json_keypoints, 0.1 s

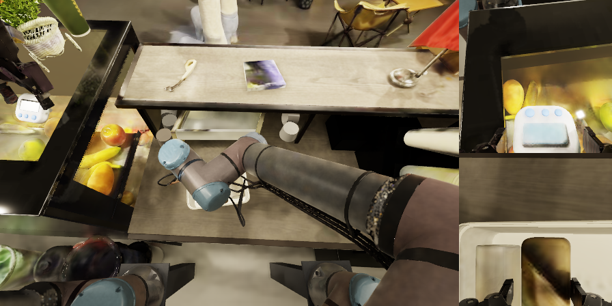R 333 59 47, 4 -30 -95, -11 95 -31, 68. L 429 491 392, -34 7 -94, 20 98 0, 88. Camera 109 21 747, 46 -1 -89, -1 -100 0
{"right": {"points": [328.3, 96.0, 160.8, 337.5, 17.6, 60.2, 327.8, 101.3, 33.0]}, "left": {"points": [469.7, 482.5, 505.1, 440.2, 543.7, 392.5, 418.6, 438.3, 392.2]}}

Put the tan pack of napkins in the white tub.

{"right": {"points": [327.3, 100.1, 180.7, 336.3, 21.8, 80.0, 326.8, 105.2, 52.9]}, "left": {"points": [466.7, 483.5, 504.4, 433.5, 524.3, 391.6, 420.6, 459.2, 391.4]}}
